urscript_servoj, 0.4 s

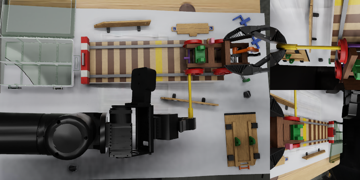R joints -52 -75 67 -88 -43 -8 70, 421 -282 148, 0 80 -61, 100 0 0, 60. L joints -56 27 -91 -119 140 -2 40, 249 -198 99, 0 -78 -63, 0 -63 78, 12. Camera 295 -1 699, 7 -10 -99, -1 -100 9
servoj([-0.9091, -1.3049, 1.1688, -1.5319, -0.7478, -0.1406, 1.2223]) # right
rq_move(93) # right
servoj([-0.9747, 0.4747, -1.5945, -2.0808, 2.4491, -0.0296, 0.7048]) # left
rq_move(224) # left

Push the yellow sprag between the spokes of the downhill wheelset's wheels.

rq_move(202) # right
servoj([-0.9879, 0.4727, -1.5853, -2.0538, 2.4647, -0.0043, 0.6915]) # left
rq_move(255) # left
